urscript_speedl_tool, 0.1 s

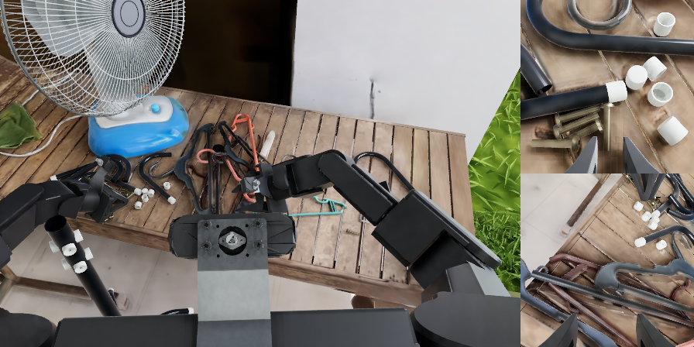R -46 697 555, -81 58 12, -21 -47 86, 38. L -336 789 629, 47 70 54, 76 -1 -65, 16. Camera 802, 0 74 67, 100 0 0

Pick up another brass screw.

speedl(in_tool([0.000, 0.000, 0.000, 0.00, 0.00, 0.00]), a=5) # right
rq_move(154) # right
speedl(in_tool([-0.002, 0.005, 0.001, -0.04, 0.02, 0.01]), a=5) # left
rq_move(218) # left
